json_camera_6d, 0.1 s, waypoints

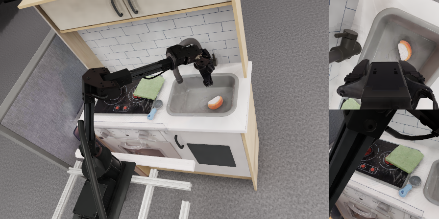R 137 -110 834, 34 29 89, 26 88 -39, 49. Camera 764, -34 -55 -76
{"arm": {"position": [0.137, -0.110, 0.834], "rotation": [0.901, -0.367, -0.229, 0.262, 0.884, -0.386], "gripper": 0.049}}

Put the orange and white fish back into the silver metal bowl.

{"arm": {"position": [0.157, -0.069, 0.852], "rotation": [0.889, -0.447, -0.101, 0.311, 0.750, -0.584], "gripper": 0.050}}
